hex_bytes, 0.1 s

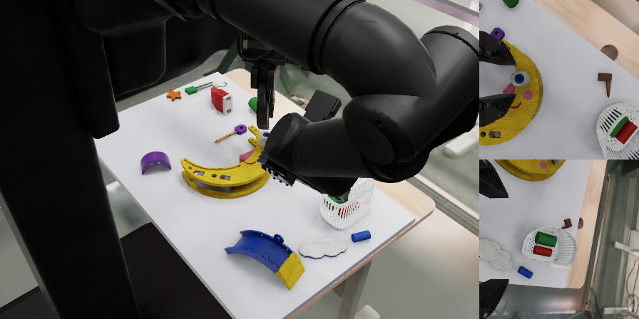R 165 722 706, 34 82 46, 80 1 -60, 108. L 67 751 954, 4 100 -2, -24 0 -97, 45. Camera 898, 0 68 73, 100 0 0

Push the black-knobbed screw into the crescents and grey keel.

8008008008008008000008008008007FF7F97FF92B
